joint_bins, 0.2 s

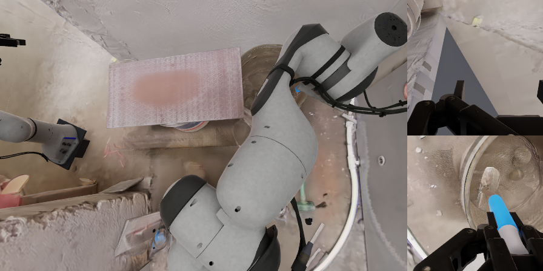R joints -25 4 9 -111 13 114 -17, 563 -592 421, 4 21 -98, 10 97 21, 23. L joints 4 -63 7 -161 2 127 7, 350 529 515, 48 -1 -88, 0 100 -1, 89. Camera 216 -520 1168, 7 24 -97, 38 -90 -20

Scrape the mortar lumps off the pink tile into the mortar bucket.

128 133 129 120 128 141 128 1 128 128 128 128 128 128 128 255
